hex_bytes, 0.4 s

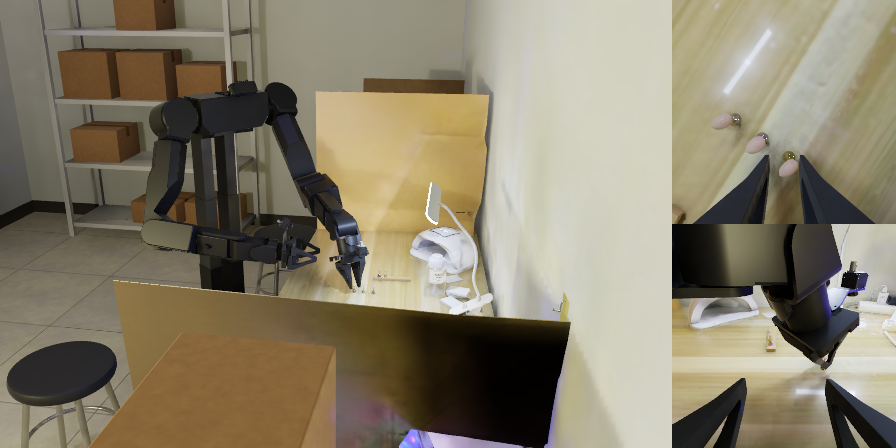R -64 715 1693, 99 5 -13, -13 -1 -99, 61. L 53 774 1615, 19 90 -39, -91 1 -42, 23. Camera 797, 0 34 94, 100 0 0

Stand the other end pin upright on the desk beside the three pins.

80080080080080080063580E7AD6CC80D80280BD4D
